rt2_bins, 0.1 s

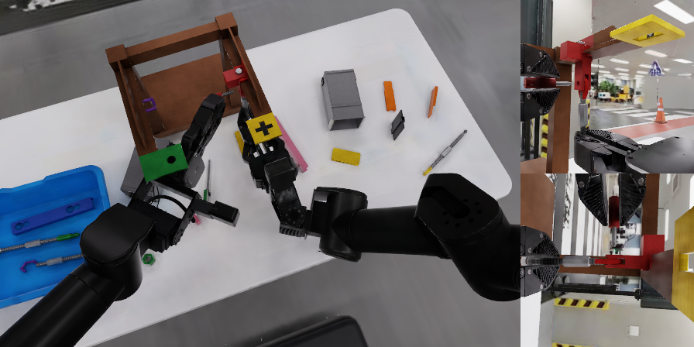R 600 -82 142, 100 4 -1, 4 -100 5, 8. L 594 -22 220, 73 -68 4, 2 -4 -100, 12. Camera 227 17 817, 33 -11 -94, -32 -95 0

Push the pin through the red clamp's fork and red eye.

0 128 128 128 128 128 128 245 128 128 128 128 128 128 255
